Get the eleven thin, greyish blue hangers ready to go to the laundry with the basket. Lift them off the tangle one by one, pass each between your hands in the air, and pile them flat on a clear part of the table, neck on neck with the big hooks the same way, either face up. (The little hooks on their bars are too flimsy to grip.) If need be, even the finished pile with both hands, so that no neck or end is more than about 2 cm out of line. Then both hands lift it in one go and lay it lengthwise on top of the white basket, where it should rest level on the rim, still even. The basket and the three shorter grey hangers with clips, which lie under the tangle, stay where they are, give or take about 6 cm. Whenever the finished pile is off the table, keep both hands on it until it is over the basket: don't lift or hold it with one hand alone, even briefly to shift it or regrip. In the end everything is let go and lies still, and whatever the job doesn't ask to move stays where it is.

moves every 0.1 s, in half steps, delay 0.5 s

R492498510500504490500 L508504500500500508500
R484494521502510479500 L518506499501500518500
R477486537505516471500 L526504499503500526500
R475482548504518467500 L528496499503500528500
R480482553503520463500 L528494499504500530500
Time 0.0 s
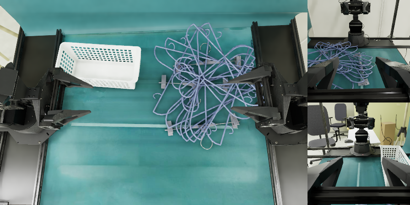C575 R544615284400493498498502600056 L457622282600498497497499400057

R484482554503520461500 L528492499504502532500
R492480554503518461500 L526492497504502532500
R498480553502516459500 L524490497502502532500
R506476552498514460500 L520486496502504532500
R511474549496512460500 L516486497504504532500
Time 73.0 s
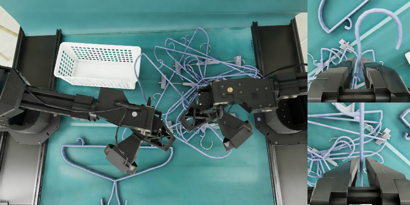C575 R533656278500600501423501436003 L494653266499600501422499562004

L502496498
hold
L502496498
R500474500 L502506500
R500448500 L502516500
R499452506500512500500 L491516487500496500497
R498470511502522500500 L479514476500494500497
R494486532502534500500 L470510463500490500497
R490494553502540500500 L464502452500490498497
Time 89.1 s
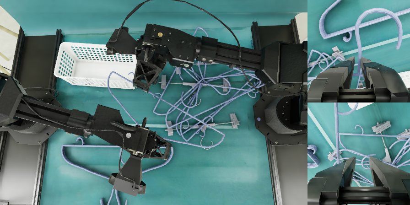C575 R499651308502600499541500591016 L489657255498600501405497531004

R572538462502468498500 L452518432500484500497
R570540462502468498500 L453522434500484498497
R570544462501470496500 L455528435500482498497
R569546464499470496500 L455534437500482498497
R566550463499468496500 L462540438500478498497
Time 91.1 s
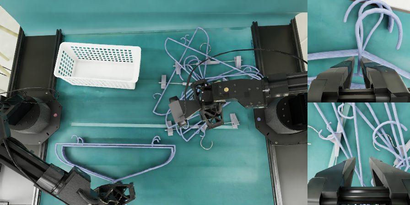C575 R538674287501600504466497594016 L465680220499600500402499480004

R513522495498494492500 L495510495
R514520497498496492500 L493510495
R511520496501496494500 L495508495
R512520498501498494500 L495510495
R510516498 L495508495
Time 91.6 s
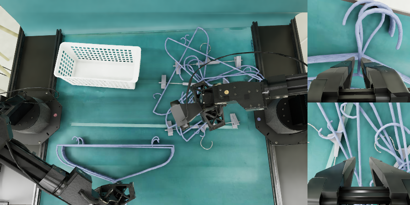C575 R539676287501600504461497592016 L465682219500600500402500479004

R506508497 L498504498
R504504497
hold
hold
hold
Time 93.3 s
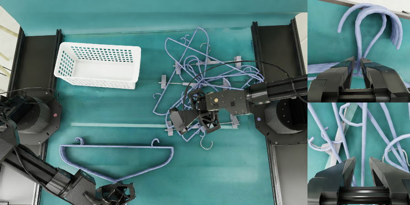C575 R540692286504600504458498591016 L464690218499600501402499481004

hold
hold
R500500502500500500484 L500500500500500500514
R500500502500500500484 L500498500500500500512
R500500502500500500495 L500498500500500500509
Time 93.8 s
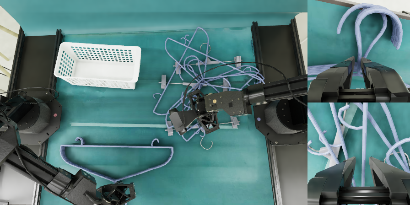C575 R540694286504600504459498591016 L464691219499600501402499481004

hold
hold
hold
R500482502 L502478498498500500509
R498462500 L500458500500500500509
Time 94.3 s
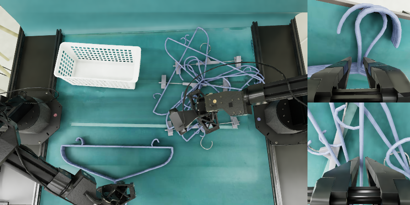C575 R540694286504600504459498591003 L464691219499600501402499481015

R504442497498492502498 L504430499498500498505
R502430491499484504498 L509410496
R508430488499474504498 L514402499495514495500
R515434483498466502498 L515402503495528497500
R516440479496460503498 L518404511495538497500
R519444474496458501498 L521406516495540497500
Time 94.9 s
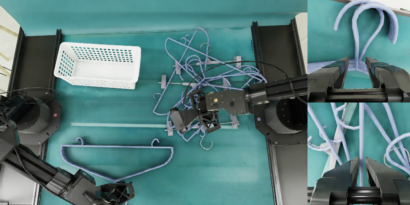C575 R541692286506600504459498591003 L463688220497600503402498481023

R521450474496458501498 L525412522495542495500
R520452476498456500498 L525416526497542494500
R518456478498456500498 L526420532495542497500
R518458476498456498498 L527424536497542496500
R512460477498458498498 L530430541495542497500
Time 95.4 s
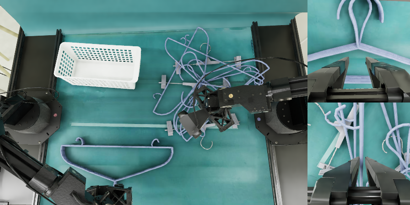C575 R545678284504600504438499578003 L464670221497600503400497503023

R506460477496458501498 L531434545497542496500
R498458478496456503498 L534440550495542497500
R494460479496456503498 L533444555497542496500
R490464478496456503498 L536448560497542496500
R487466476496456503498 L538452562497542496500
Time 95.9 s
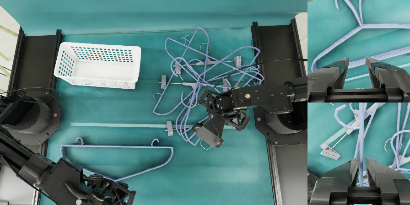C575 R550670281504600504418501557003 L467657227497600503406496535023

R483468477498458502498 L539458568497542496500
R479468477498458502498 L540462572497540494500
R473472477496456503498 L541466576497540494500
R469478477498456500498 L539470576497540496500
R465484476498456500498 L541476578497538496500
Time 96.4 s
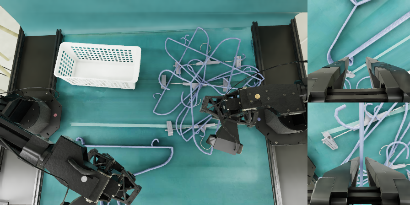C575 R551663278503600503403502525003 L473647239497600503427496569023

R461486477498458500498 L541482576498534498500
R472488479498472500498 L530490551498520498500
R472490481498476500498 L525496544498516500500
R470492481498474500498 L524498540500520500500
R470492479498474500498 L526498542500518498500
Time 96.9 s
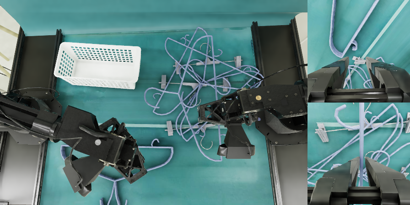C575 R546658275501600502400502493003 L481642255498600502455498589023

R476494482498480500498 L522498539500512498500
R478494482498484500498 L519498533500510498500
R479496484498484500498 L517498527500510498500
R481494483498486500498 L517498523500508498500
R483494485498486500498 L517498523500506500500
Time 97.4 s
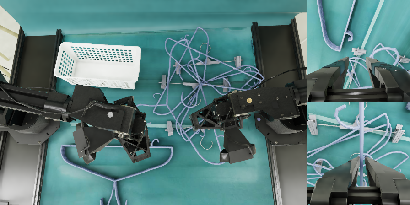C575 R541657273501600502404501474003 L486642265498600501471498596023

R485496485498488498498 L516496521500506498500
R483496485498488500498 L514498522500506500500
R483496485500488500498 L514498522500506500500
R487496486498490500498 L511498516
R491494487498494500498 L508496511
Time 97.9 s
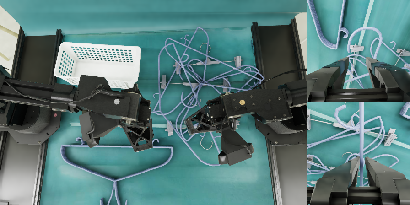C575 R537657272501600501406501465003 L488642270498600501479498598023

R496494489 L506496509
R496494489 L505496507
R494496489 L505496505
R494496489 L505496507
R497498493 L503498506
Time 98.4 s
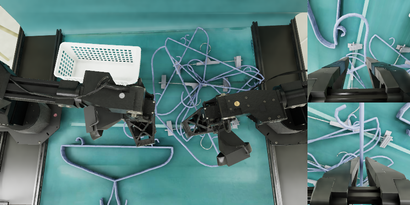C575 R536657271501600501408501460003 L490642273498600501483498598023

R499498494 L503498504
hold
hold
hold
hold
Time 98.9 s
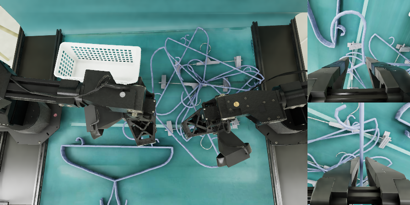C575 R535656270501600501409501460003 L490642273498600501483498598023

hold
L503520506
L508538509
L506556509498500500500
L502564508
L497552505
L494542501
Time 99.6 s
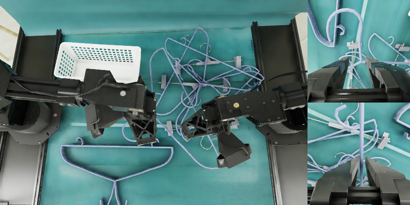C575 R535656269501600500409501459003 L491642273499600501483498598023

L494526499
L494516499
L493512497
L493510497
L493510497
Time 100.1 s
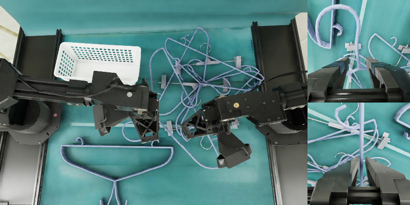C575 R535656269501600500409501459003 L493651275500600501483499598023

L496506499
L496506499
L500502498500502500477
L500500500500502500477
L500500500500502500489
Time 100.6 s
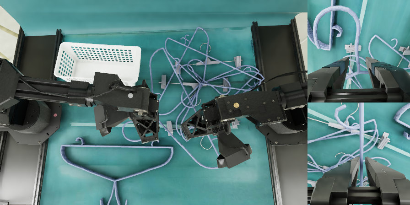C575 R535656269501600500409501459003 L492653275499600501483499598023

hold
hold
hold
R500500502502500500515
R500500502500500500515
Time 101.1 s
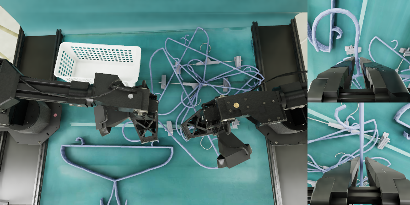C575 R535656269501600500409501459003 L492653275499600501483499599003

R500500500500500500511
hold
hold
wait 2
R500474500 L500508500
R500448500 L500518500
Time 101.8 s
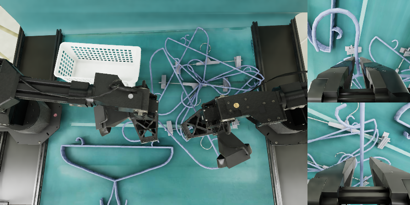C575 R535656269501600501409501459016 L492653275499600500484499599004

R502454508502512500500 L490516488500494500498
R504470511502522502500 L481510473500490500497
R506486540502536502500 L469504457502486500497
R509494568502544502500 L463494444501486496497
R511500588502544502500 L465494444499486496497
R516508593502540500500 L468494451499488496497
R517512586502534500500 L472494459500488498497
R517516586502530500500 L472494459500488498497
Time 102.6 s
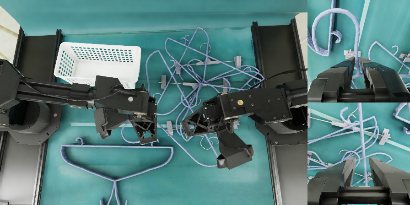C575 R535650270502600501405502468016 L489658273497600501477499597004

R517516586502530500500 L471496457500488498497
R517516588502528500500 L471496457500488498497
R519520588502526500500 L473496456499486496497
R519524586502526500500 L474498458499486496497
R518524584502526498500 L474498458499486496497
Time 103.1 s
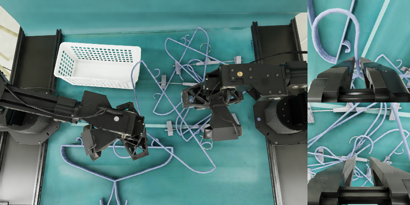C575 R536651288502600502400502495016 L482658263497600501467498594004

R518528584502524498500 L473498456500486498497
R518530584502524498500 L473500456500486498497
R518532584502524498500 L475500456500486498497
R518534584501524496500 L475502456500484498497
R516532583502524498500 L475500456499484496497
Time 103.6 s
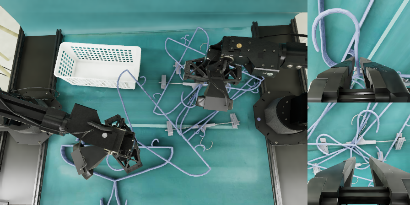C575 R538654306501600502401501515016 L476659255498600501456498590004

R514530585502526500500 L476502458499484496497
R512530583502528502500 L475502456499484496497
R512532585502530500500 L476506458500482498497
R511532581502530500500 L478506457500482498497
R513538581502534500500 L475510454500480498497
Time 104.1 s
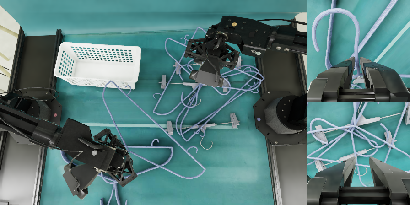C575 R541660324503600503405502532016 L471661246497600501445498583004

R513542577502538502500 L476514452500476498497
R512538563504532501500 L480514457500480498497
R511538547504532501500 L482522457500476500497
R507540535504536501500 L478528451500470502497
R505526524503562504500 L480534449500466500497
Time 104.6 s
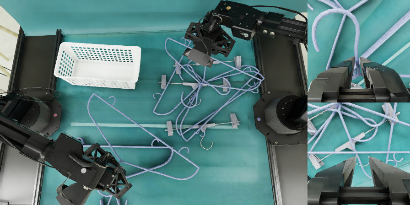C575 R542667339503600503413502549016 L466663238498600501434498575004

R507512515503584504500 L482536448500466500497
R507504507503596504500 L487540456500464500497
R505500505503598504500 L492540461500464500497
R505498505503562504500 L497526474500478500497
R505498507503556504500 L500524480500482500497
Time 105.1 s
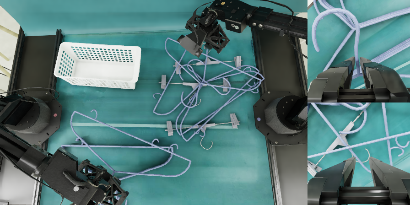C575 R543676349503600504430500571016 L462667229499600501419499559004

R505498507503562504500 L503526483500480500497
R505498505503562504500 L504526481500480498497
R505498505502552502500 L503520483500488498497
R505498505502542502500 L501518485
R505498507502538502500 L500516490
